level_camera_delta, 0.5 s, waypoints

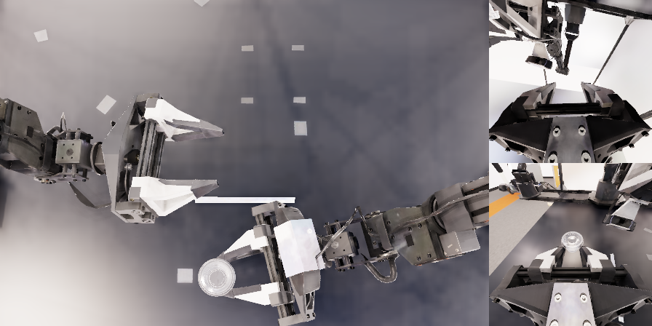R -32 737 51, -91 35 -21, -22 1 97, 31. L -42 612 177, 97 -23 -5, 8 15 98, 60. Camera 798, 0 96 27, 100 1 0

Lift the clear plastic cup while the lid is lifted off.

R557441579491522504469 L499494502500499498500
